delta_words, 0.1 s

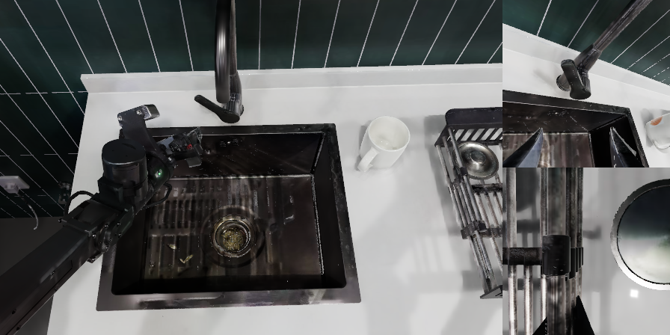R 587 715 316, -6 94 34, 100 6 3, 8. L -119 661 409, 38 37 84, 82 -56 -12, 55. Camera 829, 0 89 46, 100 0 0

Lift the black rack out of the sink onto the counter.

R right 1 down 26 near 8 tipnear 1 close 8 L left 9 down 14 away 16 tipnear 2 ccw 3 tipright 2 open 1
